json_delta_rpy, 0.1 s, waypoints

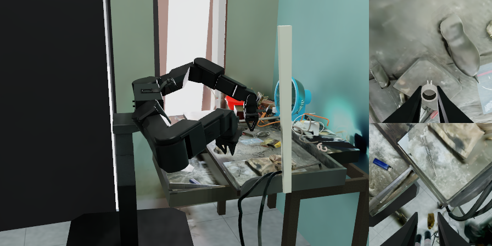R 399 -287 139, 20 27 -94, 81 -58 1, 27. L 642 220 31, 8 -2 -100, -17 -99 0, 20. Base. Camera 26 -1754 806, 13 93 -34, 99 -14 0

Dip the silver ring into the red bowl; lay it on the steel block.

{"right": {"position": {"x": -0.4, "y": -0.2, "z": -0.7}, "rotation": {"roll": 0.2, "pitch": 0.2, "yaw": 0.1}, "grip": 0.28}, "left": {"position": {"x": 0.1, "y": -0.3, "z": 0.0}, "rotation": {"roll": 0.0, "pitch": 0.2, "yaw": 0.3}, "grip": 0.11}, "base": {"forward": 0.0, "left": 0.1, "turn_left": 0.0}}
